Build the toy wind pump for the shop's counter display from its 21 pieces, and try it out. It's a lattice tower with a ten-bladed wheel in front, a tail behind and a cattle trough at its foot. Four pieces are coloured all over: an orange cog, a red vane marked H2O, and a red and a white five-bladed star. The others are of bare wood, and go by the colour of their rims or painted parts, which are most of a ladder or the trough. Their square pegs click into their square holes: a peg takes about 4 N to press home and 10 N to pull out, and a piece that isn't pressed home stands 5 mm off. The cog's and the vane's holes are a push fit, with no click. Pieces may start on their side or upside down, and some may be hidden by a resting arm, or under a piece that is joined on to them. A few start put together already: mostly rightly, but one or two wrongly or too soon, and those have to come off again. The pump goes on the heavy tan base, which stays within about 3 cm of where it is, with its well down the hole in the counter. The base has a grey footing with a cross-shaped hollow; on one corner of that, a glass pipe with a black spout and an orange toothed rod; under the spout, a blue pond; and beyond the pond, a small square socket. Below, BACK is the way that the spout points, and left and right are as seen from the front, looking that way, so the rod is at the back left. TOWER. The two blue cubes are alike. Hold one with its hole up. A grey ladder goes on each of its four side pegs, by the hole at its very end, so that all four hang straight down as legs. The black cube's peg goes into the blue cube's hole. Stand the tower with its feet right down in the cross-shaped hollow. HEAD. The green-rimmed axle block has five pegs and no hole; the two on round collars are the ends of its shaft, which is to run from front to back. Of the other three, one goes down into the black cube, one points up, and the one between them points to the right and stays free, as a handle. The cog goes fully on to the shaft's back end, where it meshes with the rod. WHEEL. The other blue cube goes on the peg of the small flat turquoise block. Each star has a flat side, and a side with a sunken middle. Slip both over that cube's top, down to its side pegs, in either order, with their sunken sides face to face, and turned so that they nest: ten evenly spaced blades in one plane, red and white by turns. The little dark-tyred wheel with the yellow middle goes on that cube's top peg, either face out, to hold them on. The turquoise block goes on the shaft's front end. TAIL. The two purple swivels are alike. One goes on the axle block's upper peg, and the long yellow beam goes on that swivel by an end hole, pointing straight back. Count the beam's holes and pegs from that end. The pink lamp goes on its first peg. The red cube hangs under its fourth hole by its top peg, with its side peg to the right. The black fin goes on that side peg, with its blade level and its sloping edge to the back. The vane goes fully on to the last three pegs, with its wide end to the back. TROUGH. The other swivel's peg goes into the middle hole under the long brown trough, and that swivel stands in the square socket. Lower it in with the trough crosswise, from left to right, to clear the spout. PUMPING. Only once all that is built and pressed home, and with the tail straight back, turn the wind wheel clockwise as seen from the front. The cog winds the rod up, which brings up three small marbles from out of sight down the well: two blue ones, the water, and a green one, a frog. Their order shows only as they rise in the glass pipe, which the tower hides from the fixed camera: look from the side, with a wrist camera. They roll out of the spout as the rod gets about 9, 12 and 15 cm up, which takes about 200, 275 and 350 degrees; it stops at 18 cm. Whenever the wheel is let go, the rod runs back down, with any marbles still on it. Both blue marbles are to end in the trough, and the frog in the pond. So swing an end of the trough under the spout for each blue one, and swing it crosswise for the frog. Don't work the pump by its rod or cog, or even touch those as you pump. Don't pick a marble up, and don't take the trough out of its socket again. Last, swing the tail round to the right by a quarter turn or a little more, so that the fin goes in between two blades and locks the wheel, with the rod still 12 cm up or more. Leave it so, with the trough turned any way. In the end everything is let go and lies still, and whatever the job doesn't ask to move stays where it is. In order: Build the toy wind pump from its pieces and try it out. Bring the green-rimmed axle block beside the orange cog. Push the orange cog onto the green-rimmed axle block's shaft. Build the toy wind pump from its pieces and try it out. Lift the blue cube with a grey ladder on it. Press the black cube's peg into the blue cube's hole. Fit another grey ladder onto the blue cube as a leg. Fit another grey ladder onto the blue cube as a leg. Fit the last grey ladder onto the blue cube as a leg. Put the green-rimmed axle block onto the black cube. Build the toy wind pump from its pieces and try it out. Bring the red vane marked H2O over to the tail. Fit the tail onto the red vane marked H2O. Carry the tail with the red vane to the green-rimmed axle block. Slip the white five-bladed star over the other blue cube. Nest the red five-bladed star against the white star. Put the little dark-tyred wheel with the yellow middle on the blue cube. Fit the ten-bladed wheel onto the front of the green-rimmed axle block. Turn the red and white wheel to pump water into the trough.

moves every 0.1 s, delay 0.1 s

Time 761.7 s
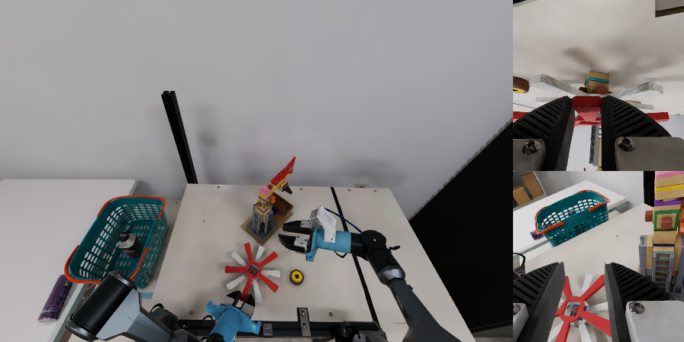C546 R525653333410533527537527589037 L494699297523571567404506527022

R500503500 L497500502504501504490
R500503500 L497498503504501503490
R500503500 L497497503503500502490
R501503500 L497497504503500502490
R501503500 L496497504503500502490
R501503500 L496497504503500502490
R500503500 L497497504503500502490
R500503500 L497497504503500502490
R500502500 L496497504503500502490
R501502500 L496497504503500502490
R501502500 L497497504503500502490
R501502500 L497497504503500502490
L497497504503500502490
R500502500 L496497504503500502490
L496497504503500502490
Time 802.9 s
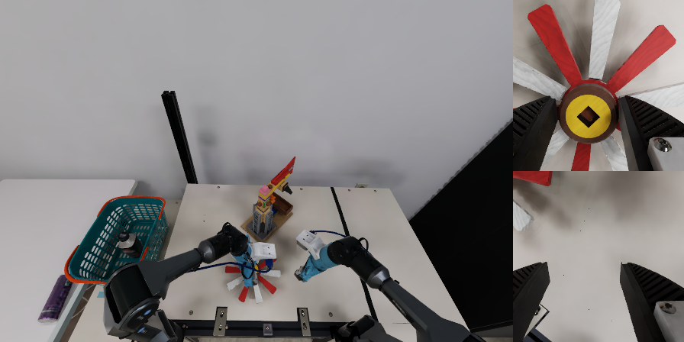C546 R550692322476596515573508568067 L506698317530595499514494401051

L499500500501500500460
L499500500501500500460
L500500500500500500460
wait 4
L500492500
L499483500
L495475502502501500490
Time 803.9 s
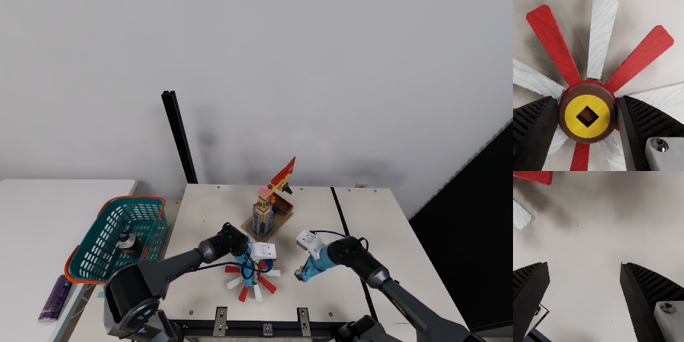C546 R550692322476596515573508568067 L506698317530595498514494401051

L492467506504501500490
R499499502501501501462 L480472516510502502490
R498498504502502501462 L470480523515502504490
R497498505503503502475 L468488524515502504490
R494496509505506504494 L465492525516503505490
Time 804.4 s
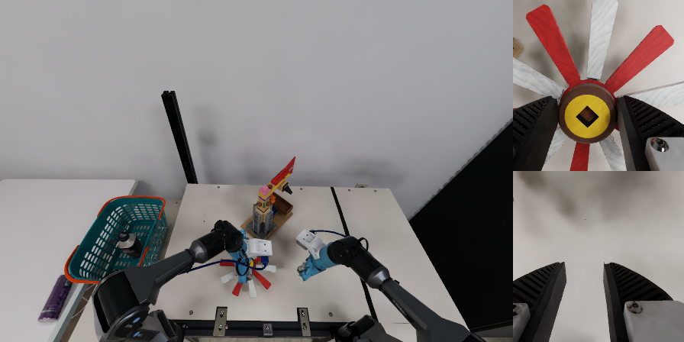C546 R550692323475595517574508567030 L498692321526596507511504401051

R492494514507509506500 L464493528517503505490
R491494515508510507500 L466491529518503504490
R491493515509511508500 L466489531519504505490
R490491516509512509500 L465486532520505505490
R491491515508511509500 L469485530519504505490
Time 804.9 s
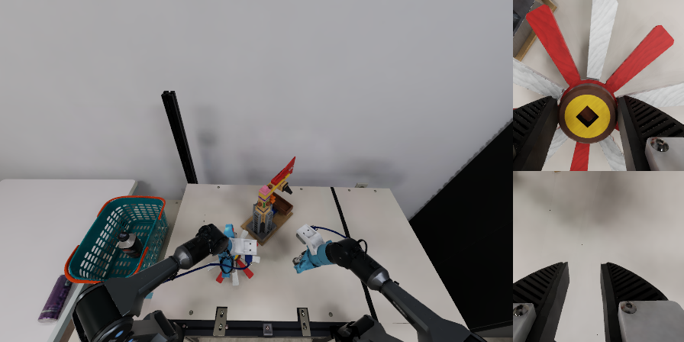C546 R546690330469590530582510556029 L485692330520595525504524403051

R490490515508511510500 L469482531519504505490
R489489515508511511500 L469480532520504506490
R490490513508509510500 L473480529518504505490
R489489513507510512500 L473477529520505506490
R488488513507511514500 L472474531521505507490
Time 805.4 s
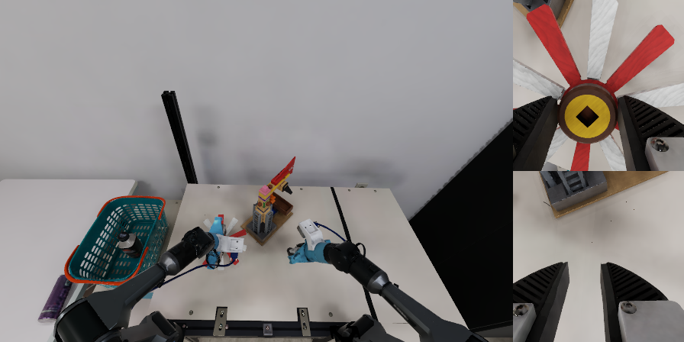C546 R541686336462582544588517544029 L473689341515589543495544411051

R490489510506509512500 L477476527518504506490
R489488510506510513500 L478472528519505506490
R487487511505511515500 L477468529521506507490
R490489509505508513500 L481471524518505506490
R489488509504508514500 L482468525519506507490
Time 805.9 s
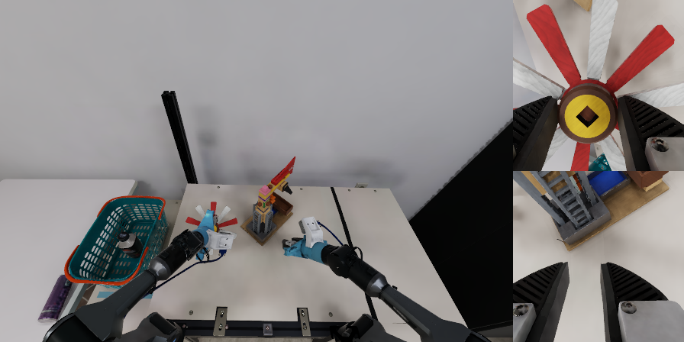C546 R537682341456570556590532531029 L464683351511578561485562423051

R486487509504509517500 L482464527521507508490
R484485509503511521500 L483459528524509510490
R483485509503511523500 L486455528525511511490
R484486509502510523500 L491455525525512511490
R484487508501510523500 L495455523524513511490
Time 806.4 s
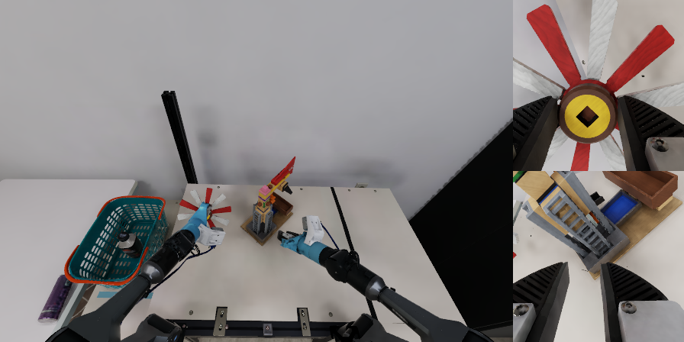C546 R531677346448553567582553522029 L458674361511562578468577444051

R486487507499509523500 L502458518523515511490
R487487507499509523500 L507459515522516511490
R488488506499508524500 L515463511521518510490
R489488505500506523500 L519465507520519509490
R490488504499506523500 L525471502518520508490
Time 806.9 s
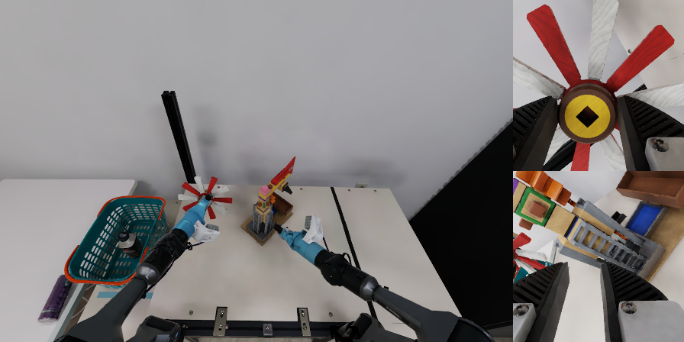C546 R526672350443535575561578510029 L460664367523543587448582474051

R490487504499505523500 L529476499517521508490
R492487504499505523500 L534482493515522507490
R494487504499505524500 L537487490513523506490
R497487504499505524500 L539493484510524505490
R499486504499505524500 L540496480509525504490
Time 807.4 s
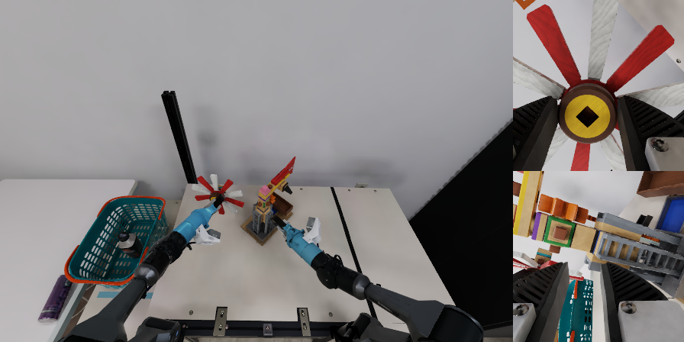C546 R522667353442515580533594506029 L472661364547531583438578506051

R500491502499503516500 L528496485506517502490
R501492502499503515500 L527498482505516500490
R502493503500503515500 L526499480504516500490
R503494503500503514500 L525499481504516500490
R503495501500502511500 L522499481503515499490
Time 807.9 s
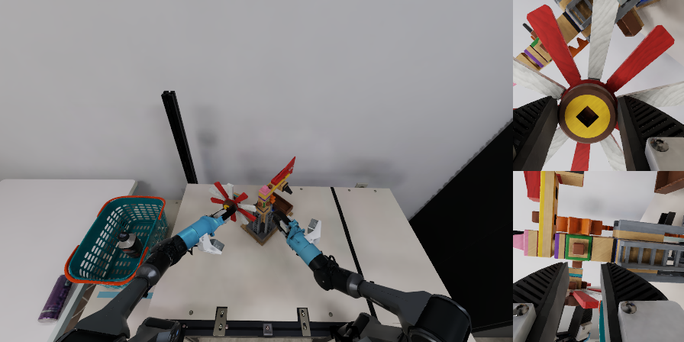C546 R523663355445502583509599504029 L483663356566528570441577525051

R502496500500501508500 L518499483503512499490
R502498499500501505500 L515498485502510498490
R501500499500500504500 L512497487502509499490
R501501498 L510497490502507499490
R501501498500500502500 L509497491502506499490
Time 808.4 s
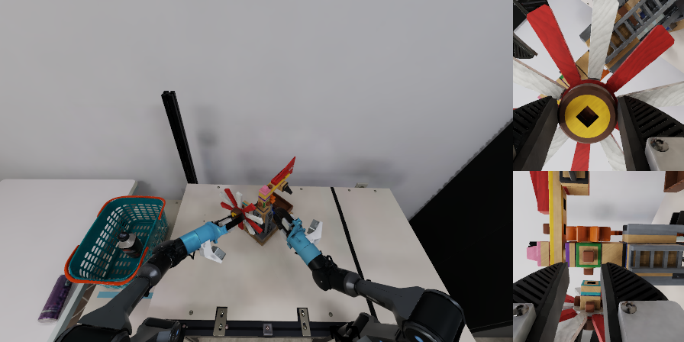C546 R523661356447496585500600504029 L489664350575527561445577534051

R500501497 L506496494502504498490
R500501497 L505496495501504498490
R501502498 L506496494501504498490
R500502498 L506496493501505498490
R500502497 L505496494501504499490
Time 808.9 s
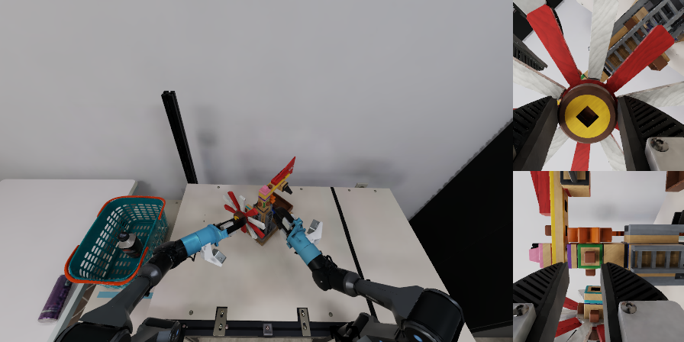C546 R523661356447496585499600504029 L491665347578526557448577536051

R500502497 L504495496501503499490
R500502497 L502495499
R500502497 L501494500
R500502497 L501494500
R500502497 L501494500
R500502497 L501494500
R500501498 L500494500
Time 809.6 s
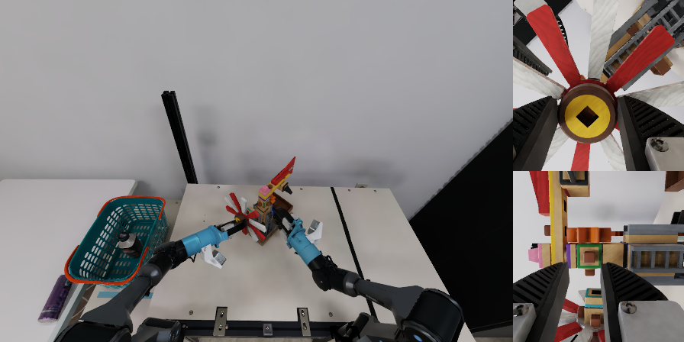C546 R523661356447496585499600504029 L491666347579526555448577537051

R500501498 L500494500
R500501498 L501494500
R500501498 L500495501
R500501498 L500495501
R500501498 L500495501
R500501498 L500495501
R499501497 L500495501
R499501497 L500495501
R499501498 L500495501
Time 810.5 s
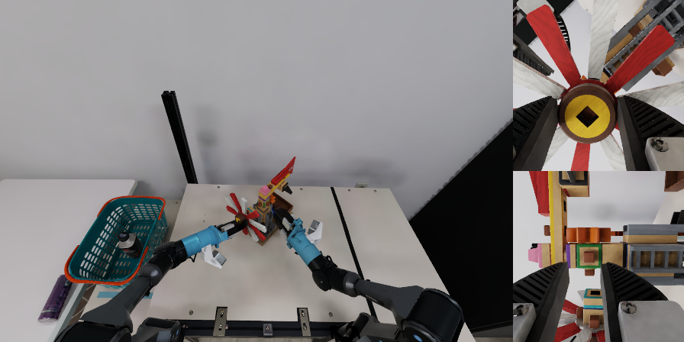C546 R524661356447496585499600504029 L492665346580526555449577538051

R500501498 L500496501
R500501498 L500496501
R500501498 L500496501
R500501498 L500496501
R500501498 L500496501
R500501498 L500496501
R500501498 L500496501
R499501498 L500497501
R499501498
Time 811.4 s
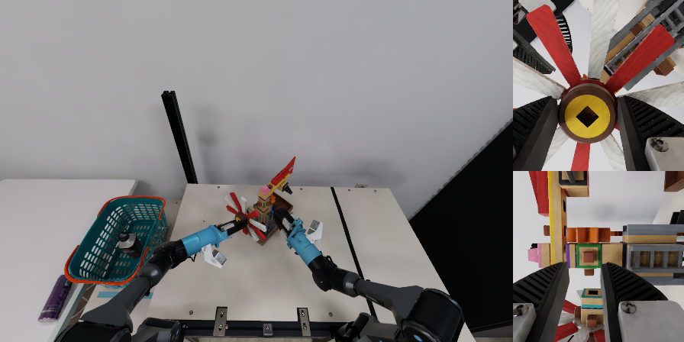C546 R524662356447496585499600504029 L492665346580525555450578538051

R499500498
R499500498
hold
R495501505
R490501511
R491499510
R490495510
R491494510
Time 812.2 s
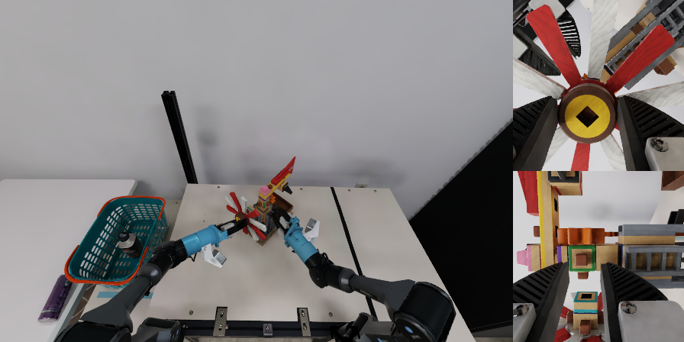C546 R521663359447497585500600503029 L492665346580525555450578538051

R491495511
R493495510
R494496509
R494495508
R494495508
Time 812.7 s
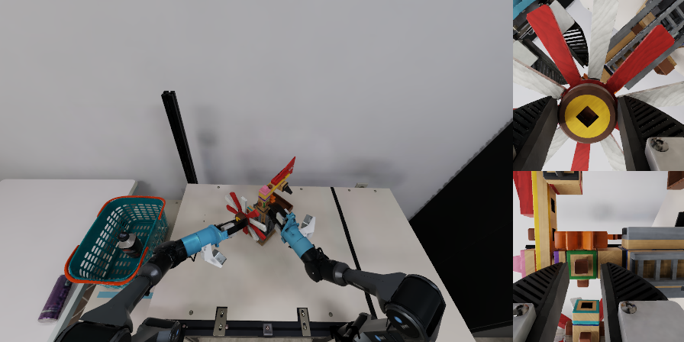C546 R519663362447497585500600503029 L492665346580525555450578538051

R495495507
R496496506
R497497504
R498497503
R498497502
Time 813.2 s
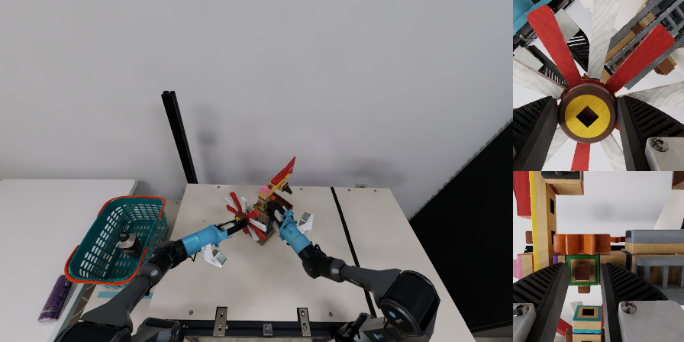C546 R518663364447497585499600504029 L492665346580525555450578538051

R498497501
R498497501
R498497501
R498497501
R498498501
R499498501
R499498500
R499498500
hold
R499498500
R499498500
R499498500
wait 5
R500500500500500500470
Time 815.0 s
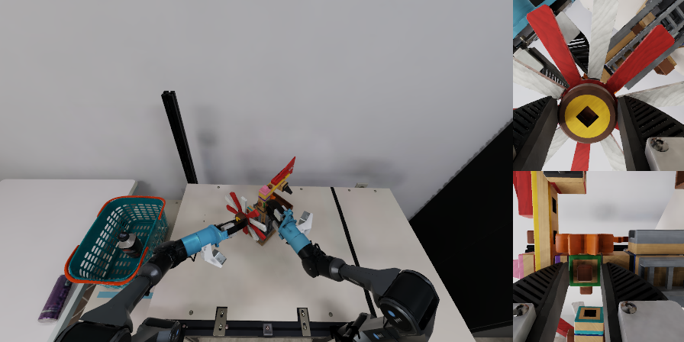C546 R517662365447496584499600504029 L492665346580525555450578538051

R500500500500500500470
R500500500500500500485
R501500500501500500488
R501500500501500500487
R501500500500500501487
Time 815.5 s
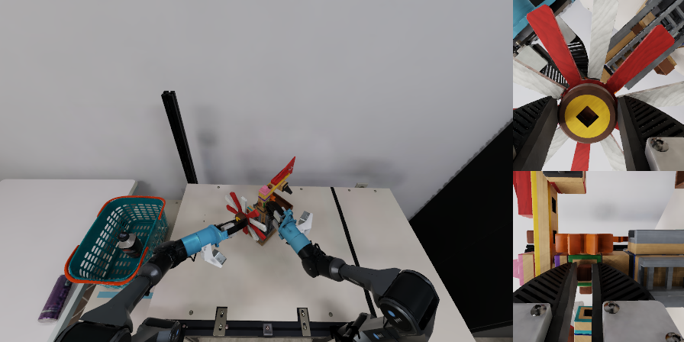C546 R517662365446496584499600504013 L492665346580525555450578538051

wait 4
L503499503501500500490
L506498506
L507498508501499500490
L506502507
L505506508
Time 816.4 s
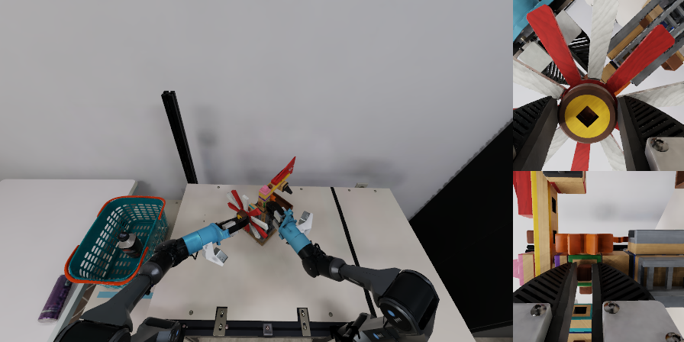C546 R517662365447496584499600504013 L494662348580522555450577541051

L505507509
L506507510499499501490
L505506509
L503507507
L502507505
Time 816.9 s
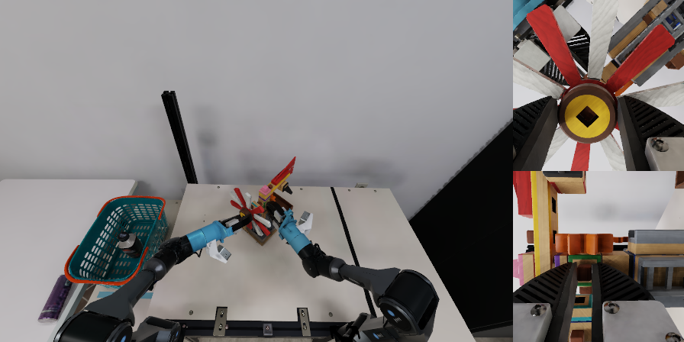C546 R517662365447496584499600504013 L496662350580522555450576542051

L501507504
L501507504
L501507503
L501507503
L500507503497499501490
L500507503
L500507503497499500490
L500508502
L500508502
L500508502
L500508502
L500508502
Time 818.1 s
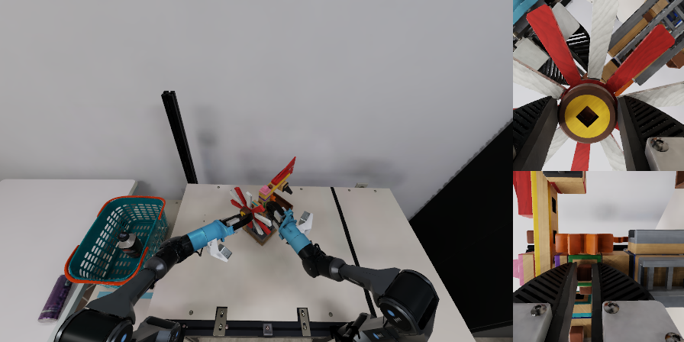C546 R517662365447496584498600504013 L496662350580522556450576541051

L500506502
L501504501
L500503500
L500503500
L500502500
L500502500
L500502500
L500502500
L500502500
L500502500
L500502500
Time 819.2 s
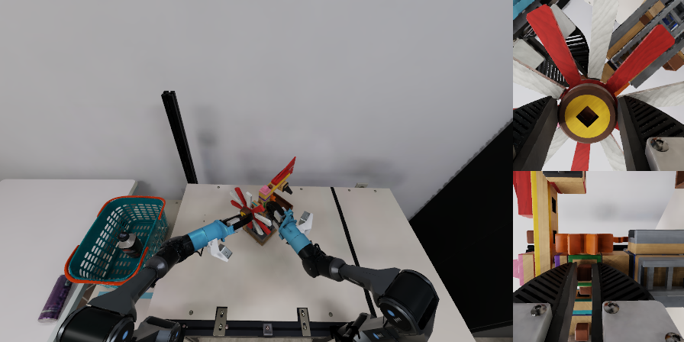C546 R517662365447496584498600504013 L496663351580523556450577540051

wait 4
L501501499
L502501499501500501490
L502501499
hold
hold
hold
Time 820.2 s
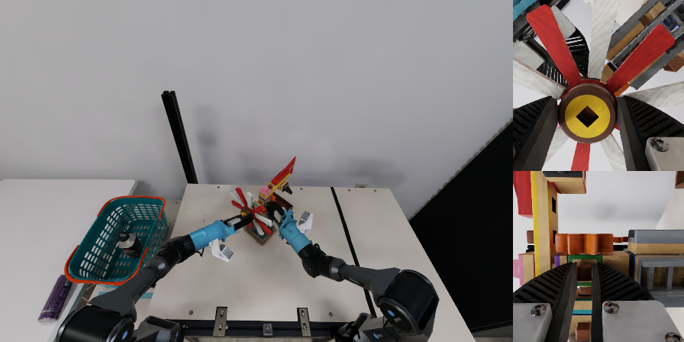C546 R517662365447496584498600504013 L497663351580523556449576540051

hold
hold
hold
hold
hold
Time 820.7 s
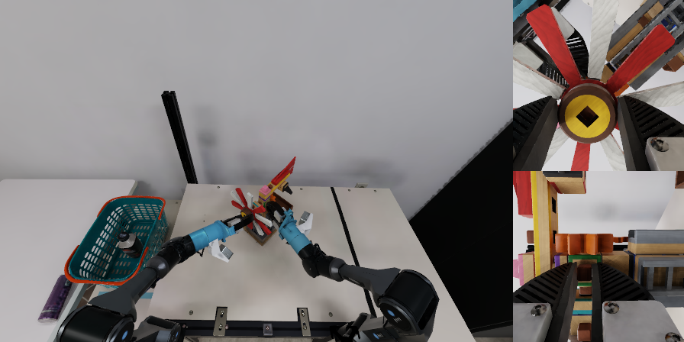C546 R517662365447496584498600504013 L497664351580524556449576540051

hold
L501500500
L502499501
L503499502
L503499503
L502499504
L502498505
L503497505
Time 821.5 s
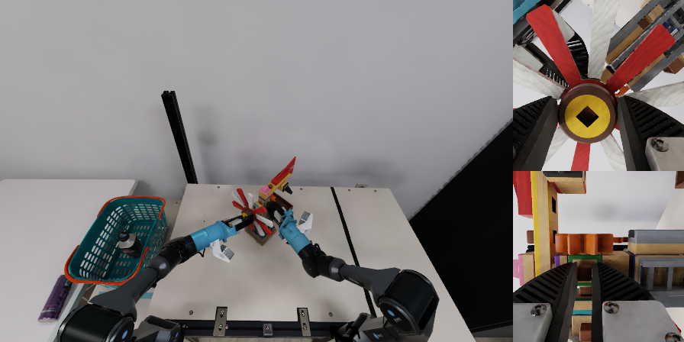C546 R517662365447496584498600504013 L497664351580524556449576540051

L503497506
L503496506
L503496506
L502496506
L502496506
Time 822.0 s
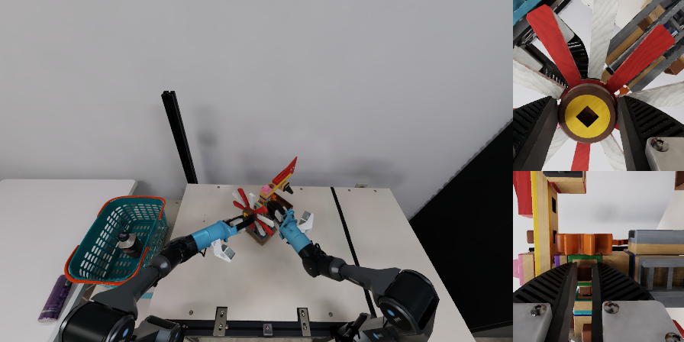C546 R518662365447495585497600504013 L498665351580524556449576540051

R498500499 L501496505
R498500499 L501496505
R498501499 L501496505
R498501499 L501496505
R498501499 L501496505
R498501499 L501496505
R498500499 L501496505
R498500499 L500497504
R497501498 L500497504
R497501498 L500497504
R497501498 L500497504
R497501498 L500497503
R497501498 L500497503
R497501498 L500497504
R497501499 L500497504
R497501499 L500497503
R498501499 L500497503
R498500499 L500497504
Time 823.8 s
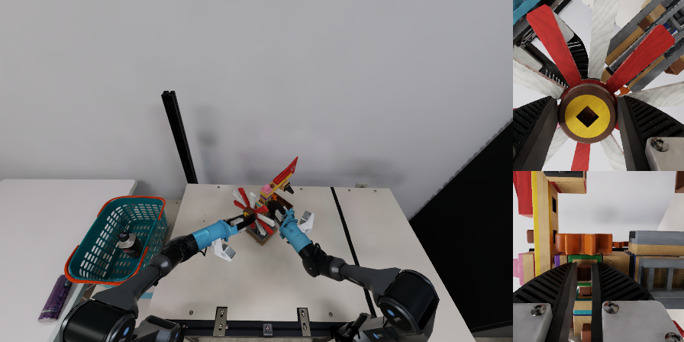C546 R518662365448495585498600504013 L499664351580524555449576540051

R497501499 L500497503
R497501499 L500497504
R498500499 L500497503
R498500499 L500497503
R497501499 L500497504
R498501499 L498498499
R498501499 L495499496
R497501499 L494500494
R498501499 L495500494
R499500499 L494499492
L494499491
L495498492
R502499502 L496495494495502495490
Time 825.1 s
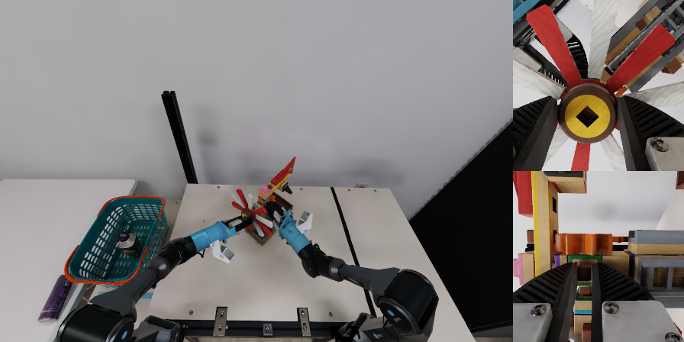C546 R517662365446495584500600505013 L497665350579525556448576540051

R503500503 L496492495491503491490
R503500502 L498491495493503492490
R503500502 L500492495497503495490
R503500503 L501495496499502497490
R503500502 L501496497
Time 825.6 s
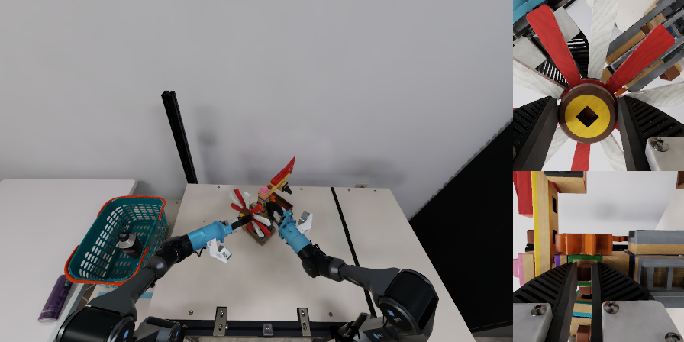C546 R517662364446495584500600505013 L496664350581524553454582534051

R503500502 L500496497
R503500502 L500496497
R503500503 L501496497
R503500502 L501496497
R503500502 L500497497
R503500502 L500496497
R503500502 L501496497
R503500503 L501496497
R503500502 L500496497
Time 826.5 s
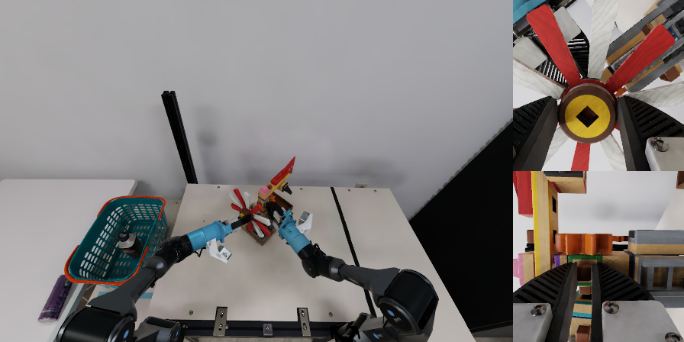C546 R517662365446496584500600505013 L496664350581524553454582533051

R502500502 L500496498
R502499502 L501496497
R502499502 L501497497
R502500502 L500497497
R502500502 L500497497
R502499502 L500497497
R502499501 L500497497
R502500501 L501496497
R502500502 L501497497
R502500502 L500497497
R502500502 L500497497
R502499502 L500496497
R502499502 L502498499502500500490
L504499502
L503499503
L502500502501499500490
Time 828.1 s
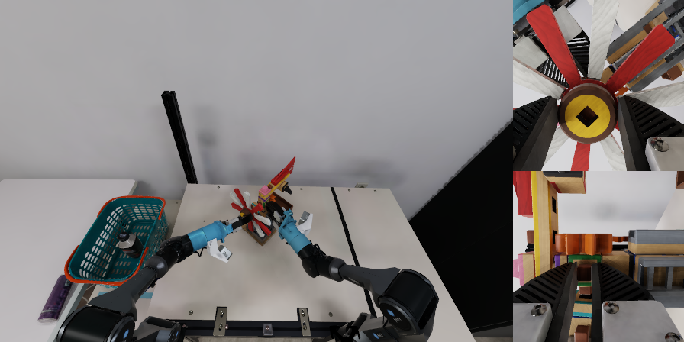C546 R517662365446496584499600505013 L496664350581523554454582534051

hold
hold
hold
hold
hold
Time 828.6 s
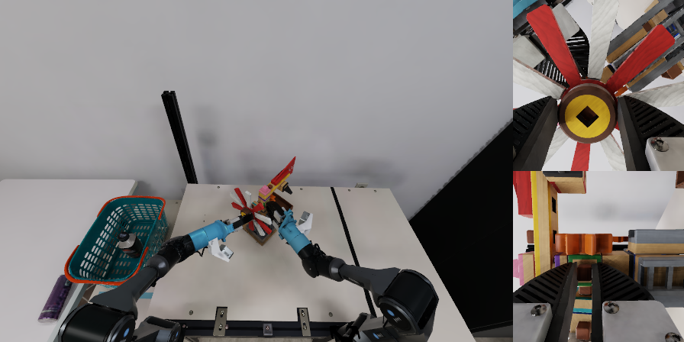C546 R517662365446496584499600504013 L497664351580523555453582534051

L501499500501500500490
L503499501502501500490
L503500502
L503500502
L503499502
L503498502
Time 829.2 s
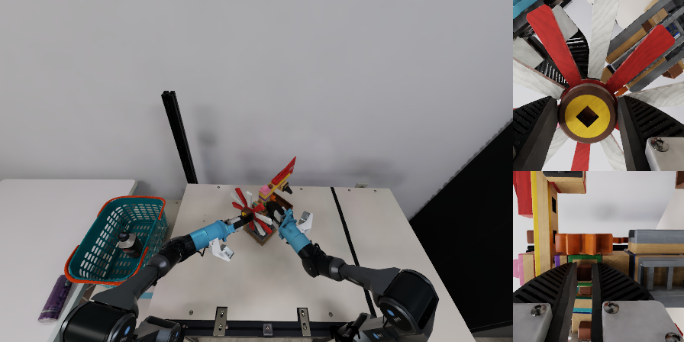C546 R517662365447496585498600504013 L497664351580523555453581536051

L504498503
L504498503
L504498503
L504498503
R499500498 L503498503
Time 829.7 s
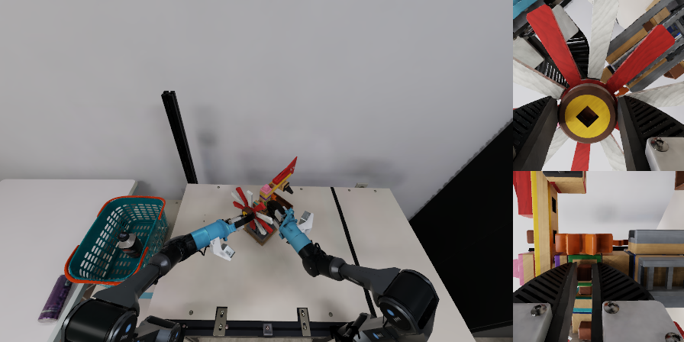C546 R518662366448495585497600503013 L498664352581522555453581536051

R498501498 L503498502
R498501498 L502498502
R498501498 L502498502
R498501498 L502499502
R498501498 L502498502
R498501498 L502498502
R498501498 L502498502
R498501498 L502498502
R498501498 L502498502
R498501498 L502499502
R498501498 L502498502
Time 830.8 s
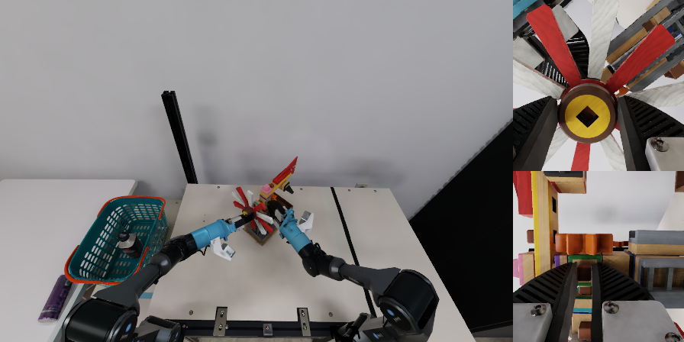C546 R518662366448495585498600504013 L498664352581522555453581536051

R498501498 L502498502
R498501498 L502498502
R498501498 L502498502
R498501498 L502498502
R498501498 L502498502
R499501498 L502498502
R499500499 L502499502
R499501499 L502498502
R499501498 L502498502
R499501498 L502498502
R499501499 L502498502
R499501499 L502498502
R499501498 L502498502
R498501498 L501498501
R498501498 L501497500
R499501498 L500497498
R499501499 L500496497
R499501498 L499496499
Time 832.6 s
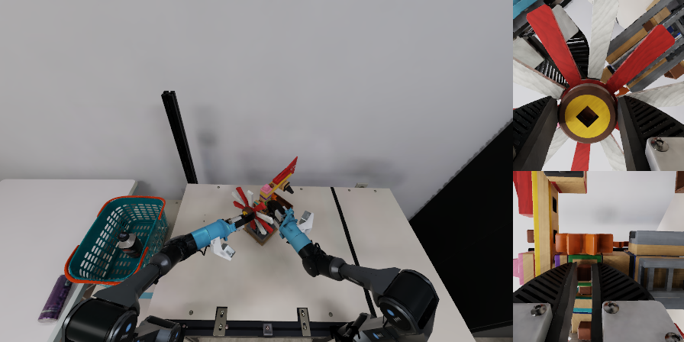C546 R518662366448495585498600504013 L498664352581522555453581535051

R499501498 L497496500
R499501499 L499495499
L501494498
L499494500
L498494501
